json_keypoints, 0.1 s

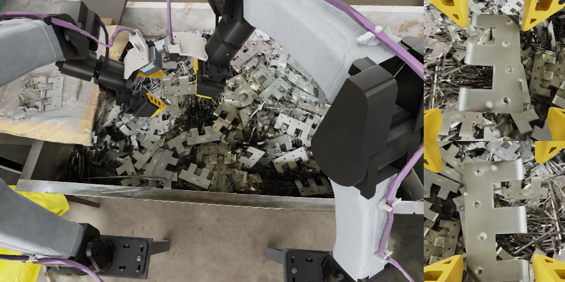R 376 58 238, -7 48 -88, 99 14 0, 51. L 356 148 225, 15 -74 -66, -97 -22 3, 83. Camera 53 -3 661, 38 5 -92, 7 -100 -3
{"right": {"points": [384.0, 0.5, 342.9, 340.3, 52.8, 237.8, 411.0, 62.6, 237.6]}, "left": {"points": [338.3, 237.0, 304.0, 305.7, 136.7, 227.1, 406.2, 159.5, 223.7]}}

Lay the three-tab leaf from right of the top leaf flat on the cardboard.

{"right": {"points": [384.0, 0.5, 342.9, 345.3, 53.5, 237.8, 406.0, 61.9, 237.6]}, "left": {"points": [343.4, 230.1, 304.9, 309.7, 127.4, 231.3, 411.8, 146.0, 231.8]}}
